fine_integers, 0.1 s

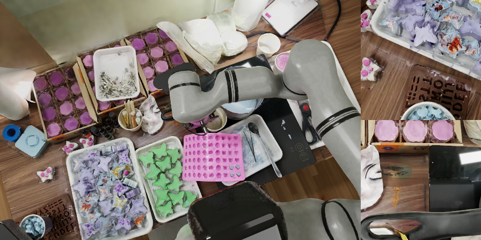R 299 -75 136, 0 -18 -98, -1 -98 18, 4. L 172 455 94, 19 -15 -97, -92 -37 -13, 6. Camera 133 59 1008, 22 -9 -97, -37 -93 0
29893,-7499,13562,29606,-158,-41,416,17160,45462,9372,25584,-17633,3797,559

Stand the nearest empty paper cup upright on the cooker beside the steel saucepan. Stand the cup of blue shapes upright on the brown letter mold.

29908,-7511,13559,29603,-164,-43,0,17226,45335,8629,25573,-17646,3849,0
